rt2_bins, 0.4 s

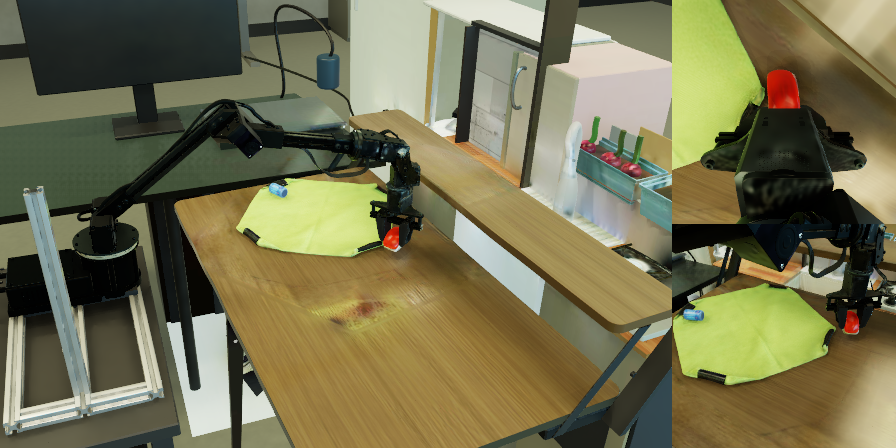R 471 -57 34, -1 0 -100, 62 -79 0, 28. Camera 10 -995 637, 31 82 -49, 94 -35 -1

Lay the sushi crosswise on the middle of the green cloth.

0 121 139 139 129 129 67 255
